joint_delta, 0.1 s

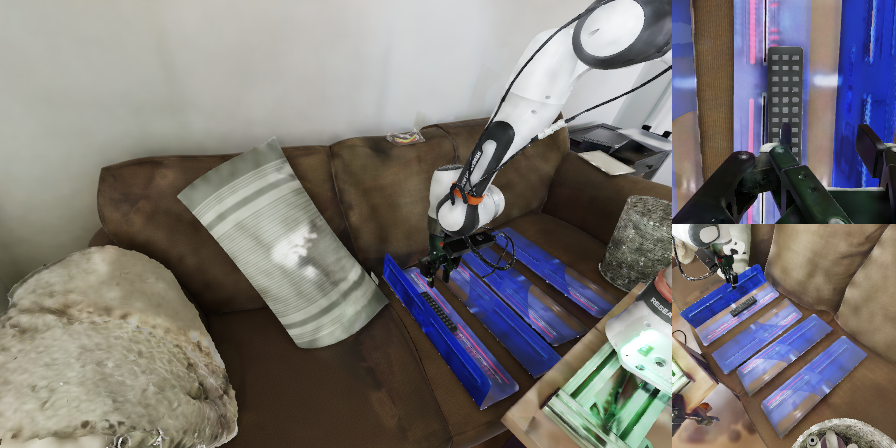R joints 8 43 4 -131 2 163 15, 408 105 194, -22 3 -97, 11 99 0, 52. Camera 2 738 883, 68 -44 -59, -51 -86 5

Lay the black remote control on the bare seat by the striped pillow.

R413540536519508535434511
